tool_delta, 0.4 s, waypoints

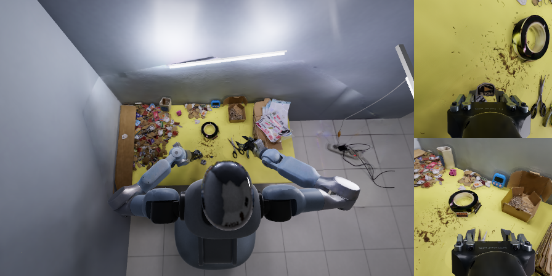R 214 1282 445, -44 67 59, 79 -1 61, 56. L -50 1361 353, 39 90 22, 75 -44 49, 40. Camera 1408, 0 94 33, 100 0 0

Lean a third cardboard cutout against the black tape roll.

R500500500500500500500 L533512500494509556489
